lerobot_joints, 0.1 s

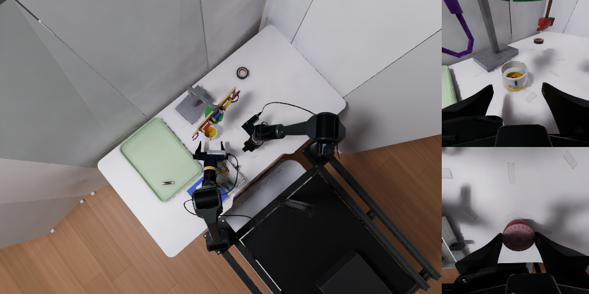R joints 42 104 -53 -4 43 47, 221 -109 47, 0 0 -100, -1 -100 0, 63. L joints -29 124 -33 11 -64 1, 350 59 56, 70 -61 -39, -66 -75 -1, 95. Camera 179 144 1284, 10 -9 -99, -65 -76 0
{"right_j1.pos": 41.6, "right_j2.pos": 104.3, "right_j3.pos": -53.0, "right_j4.pos": -3.8, "right_j5.pos": 43.4, "right_j6.pos": 46.7, "right_grip.pos": 63, "left_j1.pos": -29.0, "left_j2.pos": 123.6, "left_j3.pos": -32.6, "left_j4.pos": 10.9, "left_j5.pos": -64.1, "left_j6.pos": 1.0, "left_grip.pos": 95}

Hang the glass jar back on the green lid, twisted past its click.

{"right_j1.pos": 41.2, "right_j2.pos": 105.5, "right_j3.pos": -52.6, "right_j4.pos": -3.9, "right_j5.pos": 42.0, "right_j6.pos": 46.7, "right_grip.pos": 23, "left_j1.pos": -27.8, "left_j2.pos": 126.0, "left_j3.pos": -35.2, "left_j4.pos": 12.4, "left_j5.pos": -63.0, "left_j6.pos": 0.4, "left_grip.pos": 95}
